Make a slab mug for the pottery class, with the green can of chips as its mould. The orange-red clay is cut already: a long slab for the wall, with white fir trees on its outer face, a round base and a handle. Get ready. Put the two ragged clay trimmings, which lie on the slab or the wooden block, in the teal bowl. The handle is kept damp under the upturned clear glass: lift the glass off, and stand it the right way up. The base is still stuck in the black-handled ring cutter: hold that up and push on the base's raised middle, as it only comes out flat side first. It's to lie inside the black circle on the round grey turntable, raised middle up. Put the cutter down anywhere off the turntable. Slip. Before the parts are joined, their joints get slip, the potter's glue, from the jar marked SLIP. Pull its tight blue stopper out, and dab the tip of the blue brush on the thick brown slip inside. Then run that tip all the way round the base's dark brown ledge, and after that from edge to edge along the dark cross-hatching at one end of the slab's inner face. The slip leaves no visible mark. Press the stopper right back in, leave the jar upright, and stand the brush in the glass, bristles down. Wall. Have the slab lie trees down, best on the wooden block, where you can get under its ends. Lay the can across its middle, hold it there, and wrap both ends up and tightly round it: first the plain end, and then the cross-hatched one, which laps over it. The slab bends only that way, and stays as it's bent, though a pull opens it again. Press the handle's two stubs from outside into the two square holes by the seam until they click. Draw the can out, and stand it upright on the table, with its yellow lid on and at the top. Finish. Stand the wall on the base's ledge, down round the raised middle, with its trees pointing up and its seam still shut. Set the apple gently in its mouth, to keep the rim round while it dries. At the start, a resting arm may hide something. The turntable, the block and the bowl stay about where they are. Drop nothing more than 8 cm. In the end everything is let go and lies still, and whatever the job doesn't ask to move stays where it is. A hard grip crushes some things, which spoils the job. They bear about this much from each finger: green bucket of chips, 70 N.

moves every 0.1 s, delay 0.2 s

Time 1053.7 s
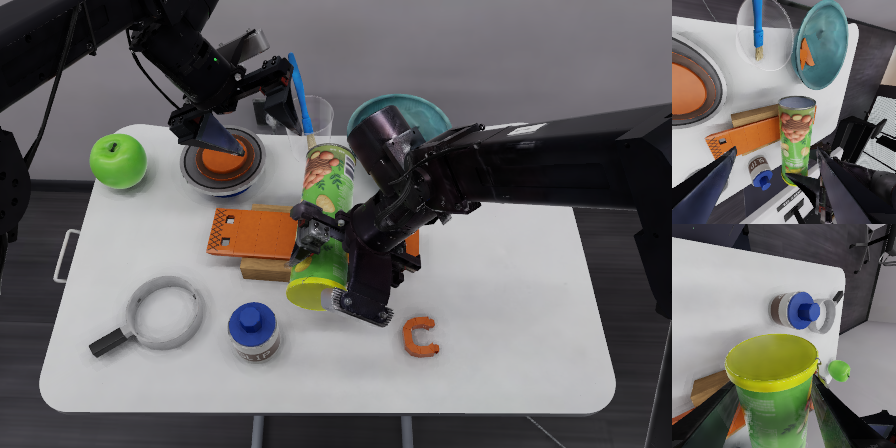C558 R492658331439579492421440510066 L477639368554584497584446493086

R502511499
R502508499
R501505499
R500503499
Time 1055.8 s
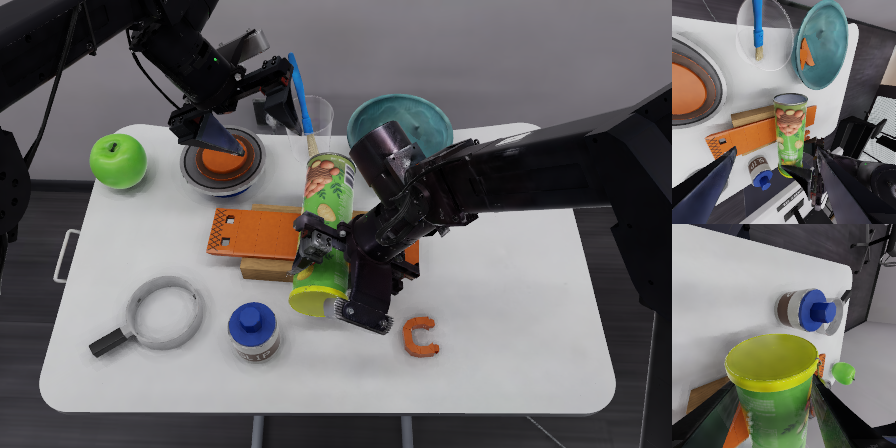C558 R492663332438578493421439509066 L477639368554584497584446493086

R504509497498501498490
R500500500500500500490
R500500500
hold
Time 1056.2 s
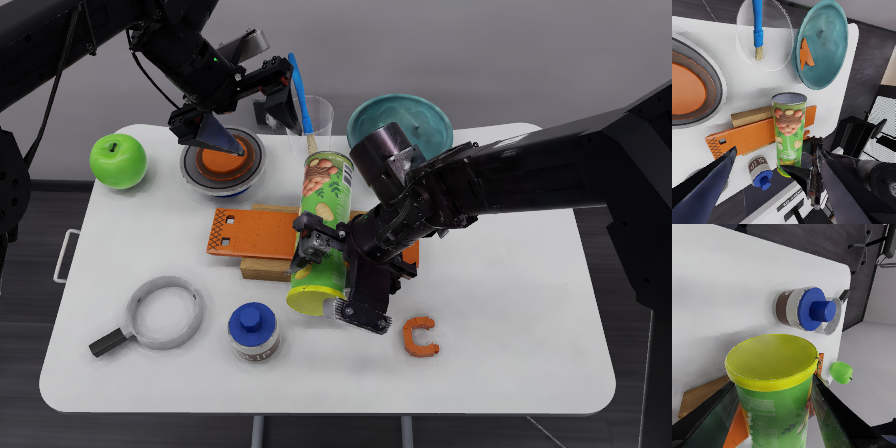C558 R491663332437577494422437508066 L477639368554584497584446493086

hold
R502501499 L507507500
R502501498 L514513500
R503501498 L524522500499499500500
R504501498 L528529500498498501500
R505501497 L527531501498497501500
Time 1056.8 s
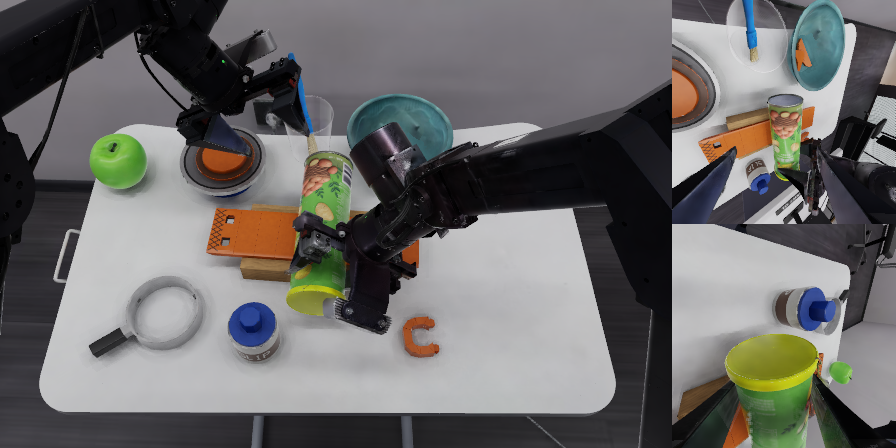C558 R491663332437577494422437508066 L480640368555584498583445492086

R505501497 L522530501499497501500
R505501498 L516528502
R505501498 L512525502
R505501498 L509519502
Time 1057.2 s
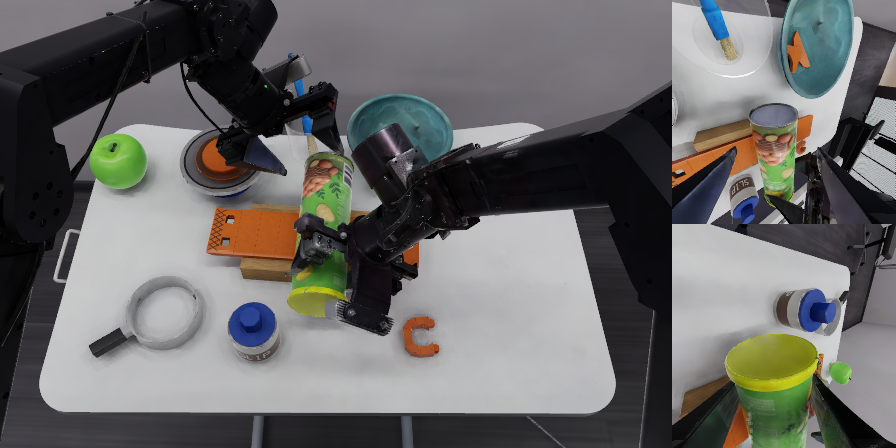C558 R492663332437577493423437507066 L490649368555583497583445495086

R504501499 L507517501
R504501499 L505516501
R504501499 L504516501
R504501499 L503515500
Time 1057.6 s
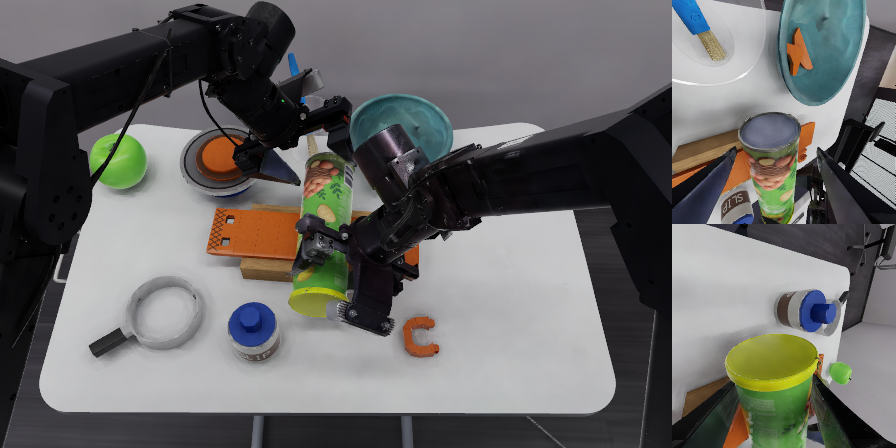C558 R492663332437577493423437507066 L494655368555583497583445495086

R504501499 L503514500
R504501499 L502512500
R503501499 L502512500
R502501500 L502513501
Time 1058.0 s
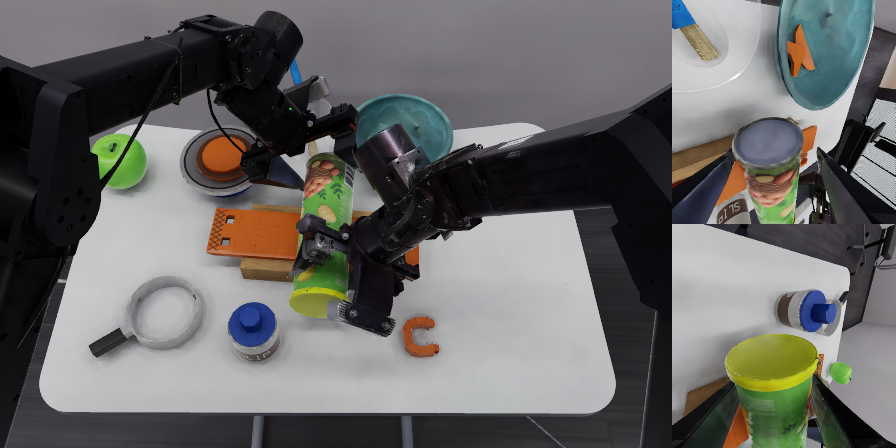C558 R492663331437577493423437507066 L496658368555583498583445495086

R502501500 L501512500
R502501500 L499509500499499502463
L499506501500499502463
R501501500 L498506501500499502475
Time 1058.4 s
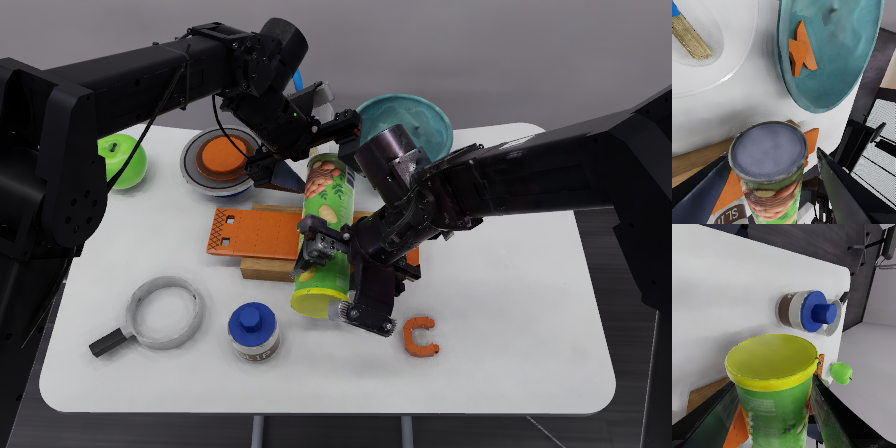C558 R493663331437577493422437507066 L497660368555584497583445495080

L500504500500500501483
L500504500500500501483
L500504500500500501483
L500504500
L500504500
L500504500
L500504500
L500503500
L500503500
L500503500
L500503500
L500503500
L500503500
L499503500
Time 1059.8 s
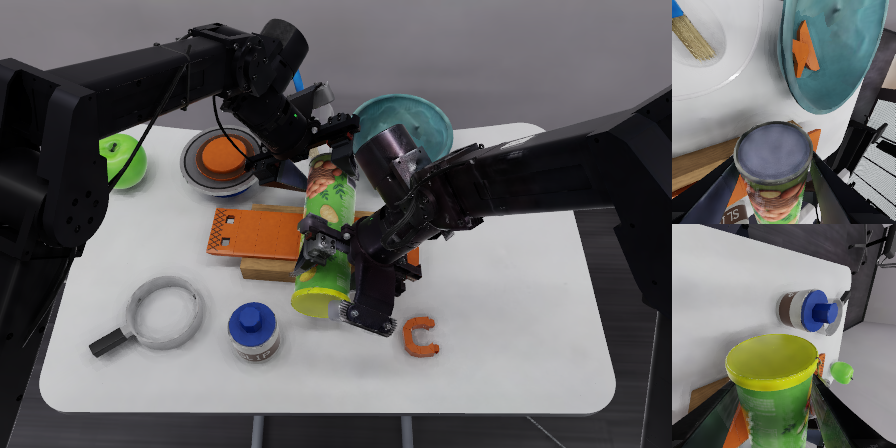C558 R493663331437578493422438508066 L497660368554584497584446495067

L499503500
L500503500
L500503500
L499503500
L500503500
L500503500
L499503500
L499503500
L500503500
L500503500
L499503500
L499503500
L500503500
L499503500
L499503500
L500503500
L500503500
L499503500
L499503500
L500503500
R501501500500500501522 L499503500
R501501500500500501522 L499503500
R500500500500500501517 L499503500
R497496503 L499503500
R497496503 L499503500
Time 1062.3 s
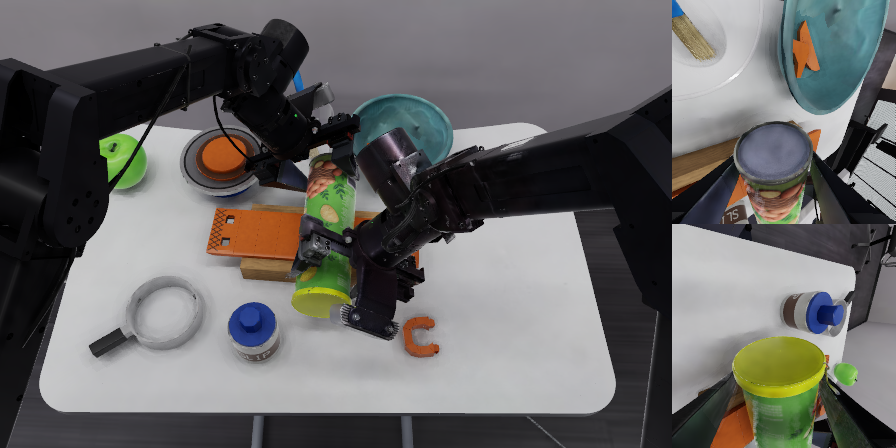C558 R494664331439579493421439509085 L497660368554584498584446496067

R496496503501499503500 L499502501
R496496504501499503500 L500502500
R496496504501499503500 L500502500
R496496503501500503500 L499502500
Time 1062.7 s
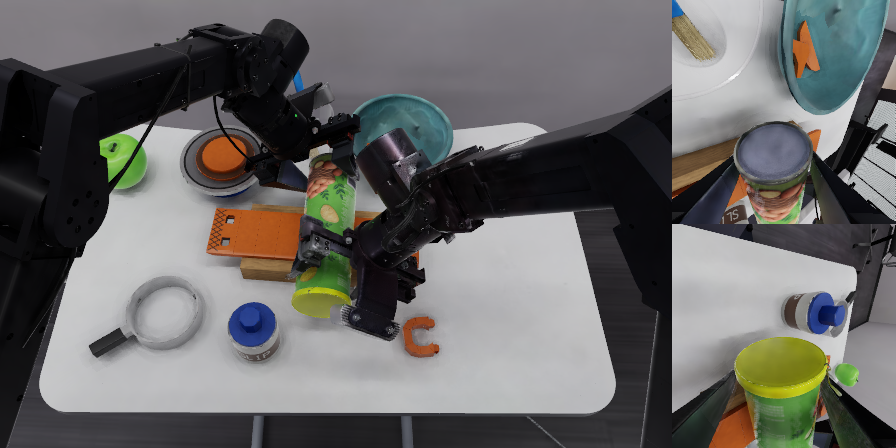C558 R494664330439579493421440509087 L497660368554584498584446496067

R496496503501500503500 L499502500
R496496503501500503500 L500502500
R496496504501500503500 L500502500
R496496504501500503500 L499502500
R500489504501500504500 L499502500
R504483504501500504500 L500502500
R513470505501500504500 L499502500
R519460504500500504500 L499502500
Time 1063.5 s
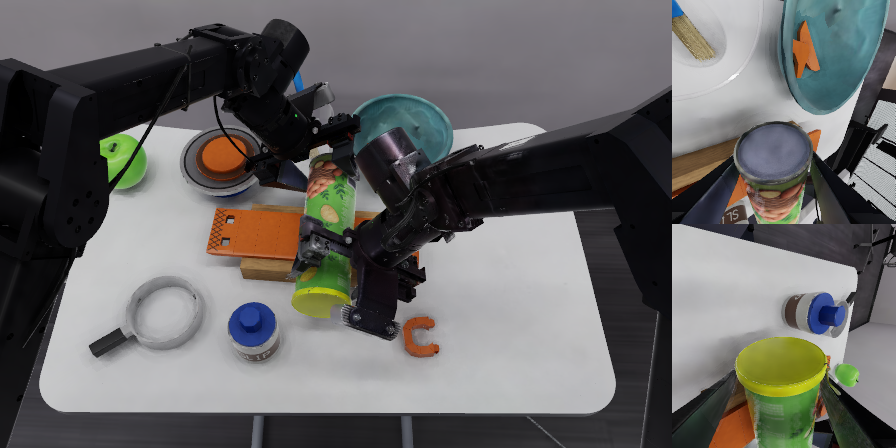C558 R495664331440580493420440508087 L497660368554584498584446496067

R520463505497503505500 L499502500
R518471505494506505500 L500502500
R514487505490510506500 L499502500
R510495507488513507500 L499502500
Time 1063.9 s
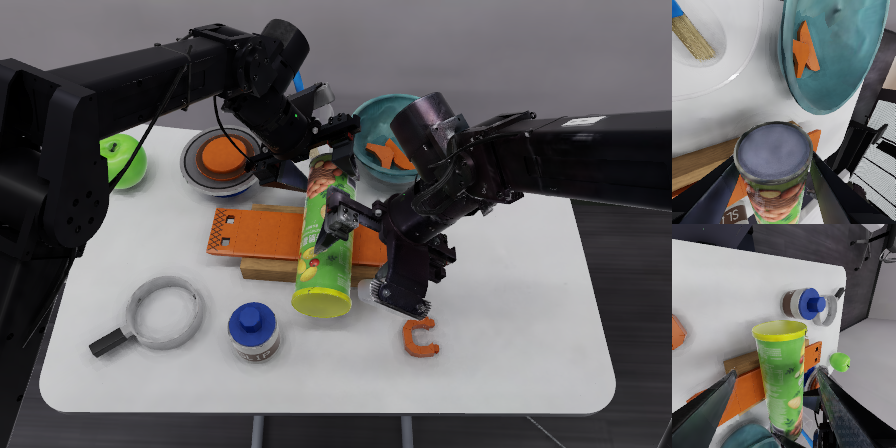C558 R503653332439579494421440512087 L497660368554584498584446496067

R507500509487515507500 L499502500
R507503508486515507500 L499502500
R507504508487516507500 L499502500
R507503509487516508500 L499502500
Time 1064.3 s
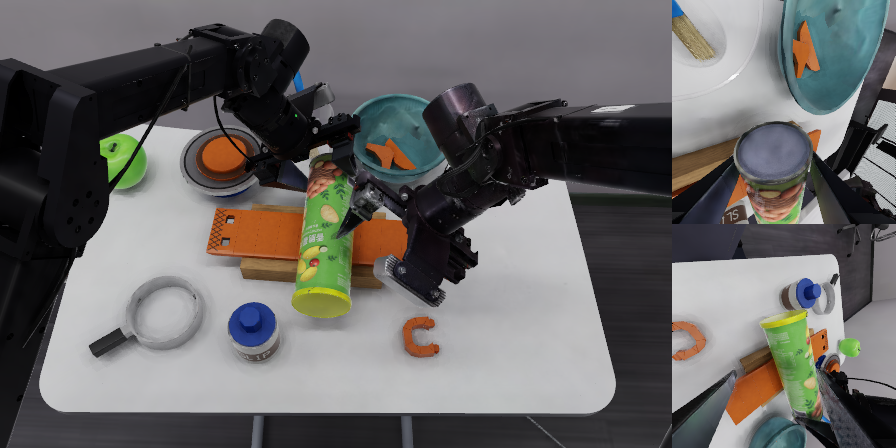C558 R508653334436577493426442534087 L497660368554584498584446496067

R507503510487516508460 L500502500
R507503510487516508460 L499502500
R507503510487516507460 L499502500
R507502510487517507460 L499502500
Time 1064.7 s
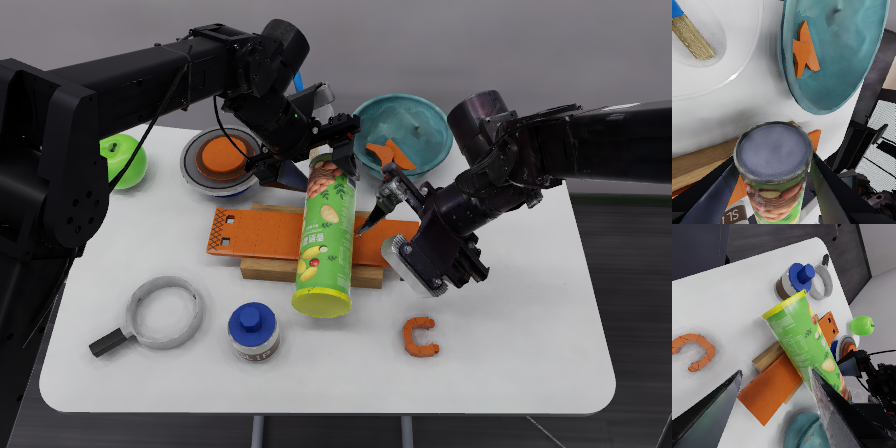C558 R513656335432573494437447557064 L497660368554584498584446496067

R508502510487517508460 L499502500
R508503510487517508473 L499502500
R508503510487516508492 L499502500
R507502510487516508500
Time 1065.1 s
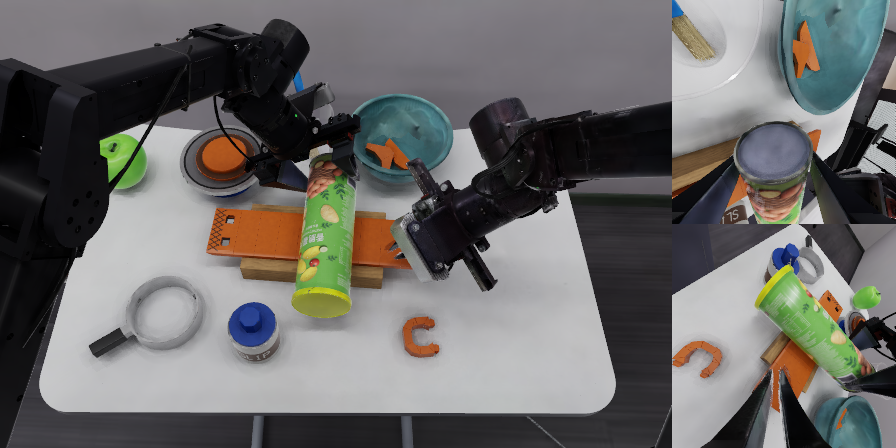C558 R517659337429570496453457577004 L497660368554584498584446496067

R508502510487516508500 L499502500
R508502510487516508500
R508502510487516508500 L500502500
R508502510487516507500
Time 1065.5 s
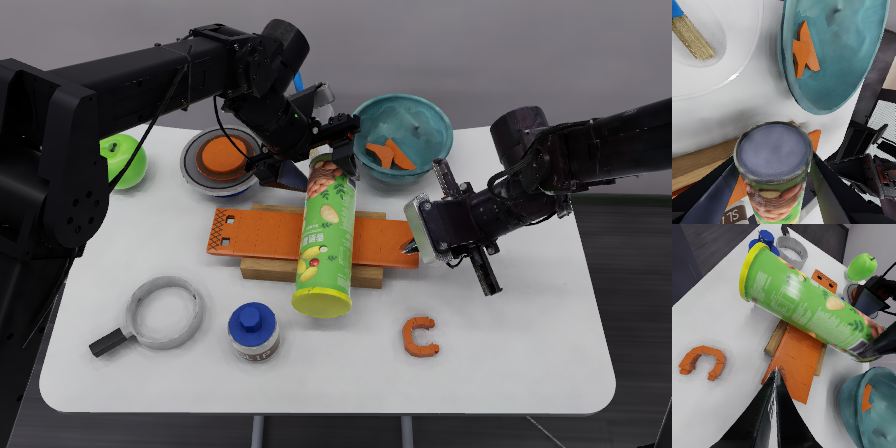C558 R521662339426567499472470591000 L497660368554584498584446496067

R508502510488516507500
R507501510490514507500
R504499509493511507500 L499502500
R503498508494509507500 L499502500
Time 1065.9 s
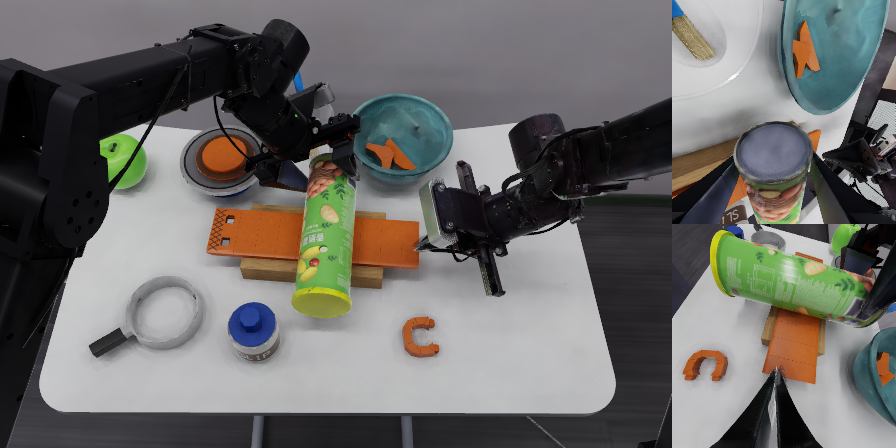C558 R525665341425566503492486599000 L497660368554584498584446496067

R503498507495508506500
R503498507494508506500 L499502500
R502498507496507506500
R501497507497506506500
